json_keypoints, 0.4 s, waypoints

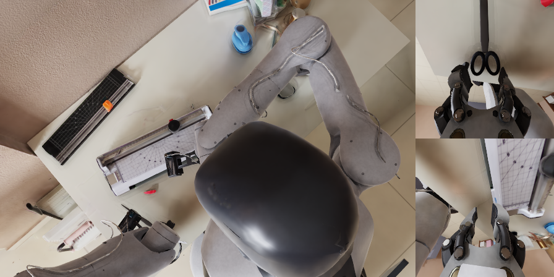R 262 -38 109, 4 6 -100, 86 -50 0, 31. L 182 214 38, 8 1 -100, 24 -97 1, 59. Camera 138 69 1282, 14 -12 -98, -67 -74 0
{"right": {"points": [257.7, -44.9, 228.9, 240.5, -25.1, 109.1, 284.3, -50.5, 109.3]}, "left": {"points": [173.0, 213.1, 158.1, 191.6, 175.8, 38.8, 172.9, 252.8, 38.1]}}

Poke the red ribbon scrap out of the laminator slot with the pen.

{"right": {"points": [256.5, -44.0, 229.9, 239.0, -24.1, 110.0, 283.6, -49.9, 110.3]}, "left": {"points": [173.0, 237.8, 146.5, 187.3, 221.0, 27.0, 178.2, 259.3, 27.0]}}
